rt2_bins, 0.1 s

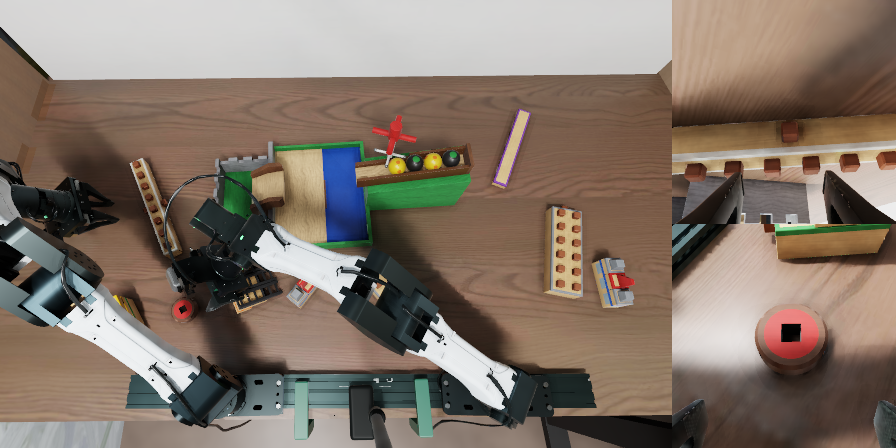R 193 316 58, -40 64 -65, 86 51 -2, 77. L 357 528 80, 23 -42 -88, 91 42 3, 39. Camera 60 37 806, 34 2 -94, 0 -100 -2

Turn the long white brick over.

0 128 128 129 128 128 128 38 129 127 126 128 128 128 144
